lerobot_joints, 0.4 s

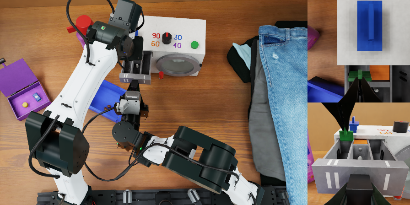R joints 64 126 56 66 69 3, 342 83 139, 99 -10 -1, -10 -99 0, 20. L joints -22 112 104 -58 -6 -14, 440 98 190, 42 -5 -91, -10 -100 1, 3. Camera 28 28 894, 33 -1 -95, -2 -100 0
{"right_j1.pos": 64.0, "right_j2.pos": 125.6, "right_j3.pos": 56.3, "right_j4.pos": 66.2, "right_j5.pos": 69.2, "right_j6.pos": 3.0, "right_grip.pos": 22, "left_j1.pos": -22.0, "left_j2.pos": 111.7, "left_j3.pos": 103.9, "left_j4.pos": -58.4, "left_j5.pos": -6.2, "left_j6.pos": -14.4, "left_grip.pos": 3}

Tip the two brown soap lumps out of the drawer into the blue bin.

{"right_j1.pos": 64.0, "right_j2.pos": 125.6, "right_j3.pos": 56.3, "right_j4.pos": 66.2, "right_j5.pos": 69.2, "right_j6.pos": 3.0, "right_grip.pos": 0, "left_j1.pos": -21.7, "left_j2.pos": 108.0, "left_j3.pos": 100.6, "left_j4.pos": -57.8, "left_j5.pos": -5.6, "left_j6.pos": -13.7, "left_grip.pos": 0}
